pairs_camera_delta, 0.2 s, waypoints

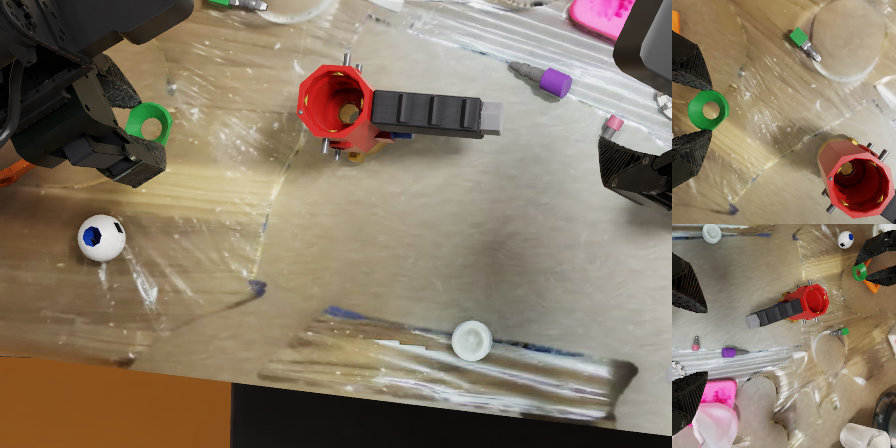R 184 -76 710, -30 -17 94, 42 -91 -3, 55. L -152 -75 885, 27 7 96, 45 87 -20, 39. Camera 901, -25 -8 -96

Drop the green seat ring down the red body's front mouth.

R: position x=+1 y=+1 z=+1 rotation rx=+0.0 ry=-0.3 rz=+0.0 grip=+1 | L: position x=+16 y=-5 z=-23 rotation rx=+2.6 ry=+0.4 rz=+9.7 grip=-39
